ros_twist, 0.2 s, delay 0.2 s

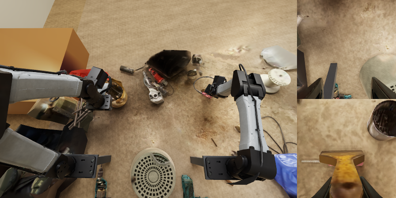R 484 -466 143, 43 -32 -84, -55 -84 3, 29. L 255 226 434, 3 0 -100, 0 -100 0, 55. Camera 55 -1 1045, 37 2 -93, 1 -100 -1

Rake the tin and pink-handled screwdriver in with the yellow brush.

right_twist: {linear: {x: -0.095, y: 0.079, z: -0.003}, angular: {x: 0.05, y: 0.04, z: -0.05}}
right_gripper: {position: 0.000}
left_twist: {linear: {x: 0.000, y: 0.000, z: 0.000}, angular: {x: 0.00, y: 0.00, z: 0.00}}
left_gripper: {position: 0.055}
